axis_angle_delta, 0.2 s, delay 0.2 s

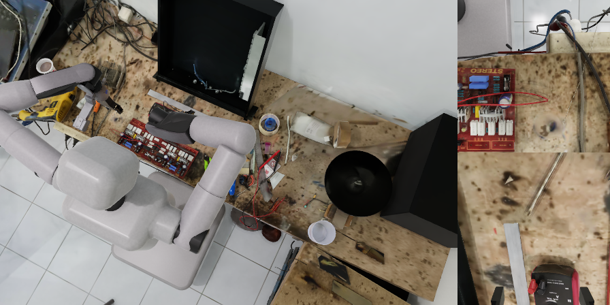R 375 14 134, 35 -4 -94, -93 14 -35, 69. L 301 308 142, 0 0 -100, 1 100 0, 44. Camera 18 -335 1482, 23 11 -97, 42 -91 0

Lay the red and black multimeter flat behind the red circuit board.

right position: -0.6 -8.0 1.6; rotation: -0.02 0.01 -1.00 6.3; gripper: 7.0
left position: 0.0 0.0 0.0; rotation: -0.74 -0.55 -0.39 0.1; gripper: 4.5
